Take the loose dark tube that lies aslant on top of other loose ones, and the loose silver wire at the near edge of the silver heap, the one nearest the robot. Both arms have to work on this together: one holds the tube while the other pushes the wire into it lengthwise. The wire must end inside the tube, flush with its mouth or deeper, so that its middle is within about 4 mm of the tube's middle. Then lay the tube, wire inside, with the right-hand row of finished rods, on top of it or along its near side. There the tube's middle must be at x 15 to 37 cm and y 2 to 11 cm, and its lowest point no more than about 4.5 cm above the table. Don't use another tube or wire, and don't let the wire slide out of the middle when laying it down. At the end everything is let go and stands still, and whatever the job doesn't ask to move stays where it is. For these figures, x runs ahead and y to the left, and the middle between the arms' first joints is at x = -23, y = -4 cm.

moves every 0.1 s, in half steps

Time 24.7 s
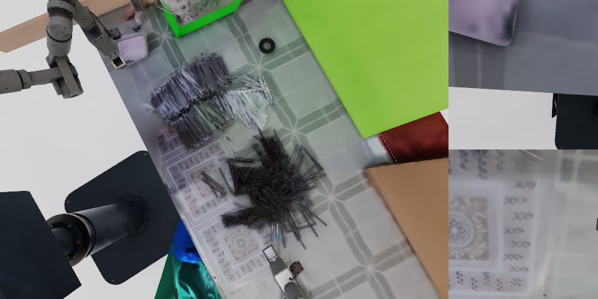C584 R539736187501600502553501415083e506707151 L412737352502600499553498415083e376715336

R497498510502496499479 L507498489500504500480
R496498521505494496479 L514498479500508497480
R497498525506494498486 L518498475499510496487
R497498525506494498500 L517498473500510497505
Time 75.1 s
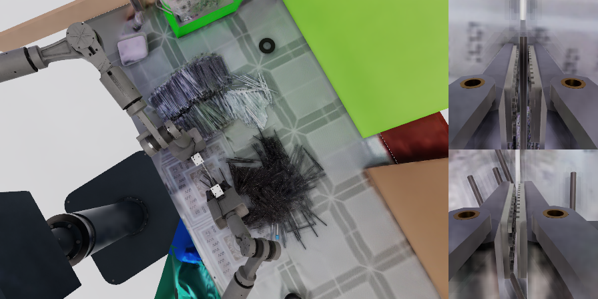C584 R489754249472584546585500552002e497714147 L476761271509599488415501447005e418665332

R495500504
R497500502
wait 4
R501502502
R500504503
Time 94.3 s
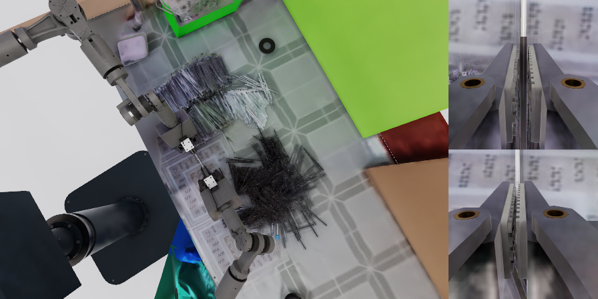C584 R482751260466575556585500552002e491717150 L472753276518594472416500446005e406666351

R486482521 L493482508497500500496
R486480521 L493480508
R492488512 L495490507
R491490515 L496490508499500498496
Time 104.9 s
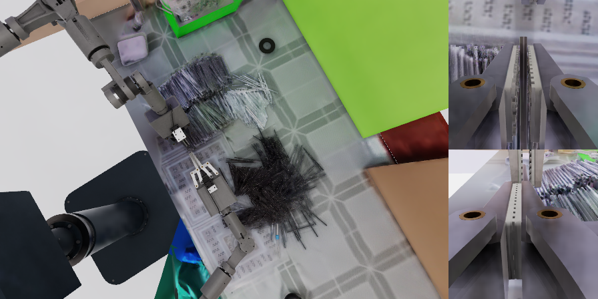C584 R472743271447513584585499553000e474727142 L468743281520593468415499447005e400664359

R503500495
R503500498
R503500498
R503500495e511498491
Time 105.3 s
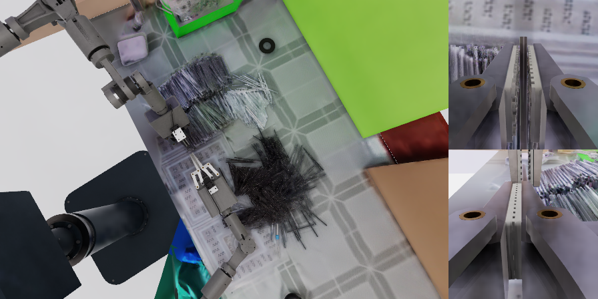C584 R472742271447512584585499553000e475727142 L468743281520593468415499447005e400664359

R503500495e510498490
R502500496
hold
hold
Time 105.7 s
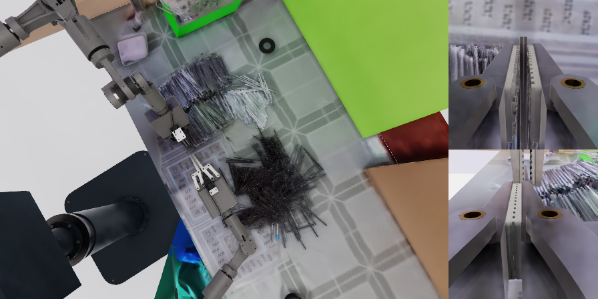C584 R473742270447512584585499553000e476727140 L468743281520593468415499447005e400664358

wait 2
R507500489496500498500 L500508500503500500496
R514500479492500496500 L501514502
R517498476493500495500 L500518500504500502496
R516498475493500495500 L498518501505500503496
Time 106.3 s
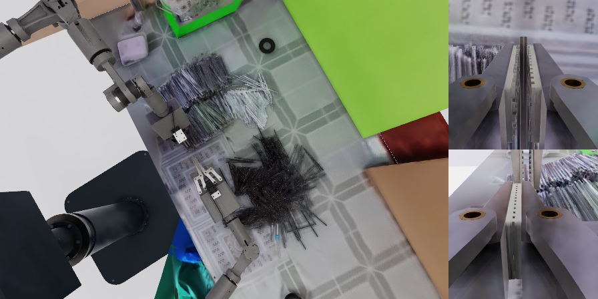C584 R475741266447517583585500553000e479726137 L468746281519594470415500447005e401664357

R516500475492500493500 L500518500
R510500484495500497500 L500512500
R510496484495500497500 L498512501502500503496
R514494479493500495500 L500516500505500503496
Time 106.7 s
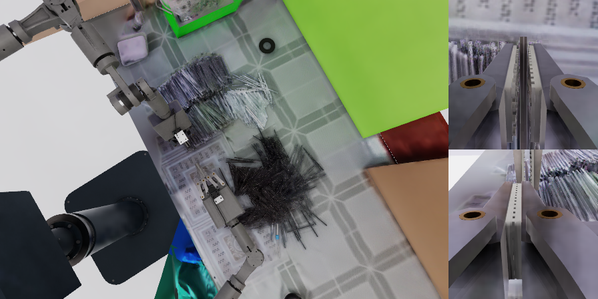C584 R478741262448523582584500554000e482725133 L468749281517594472415500447005e402665356

R516494475493500495500 L500518500
R514494476493500495500 L500518500504500502496
R515494478492500493500 L498518501505500503496
R510496484495500497500 L499512498
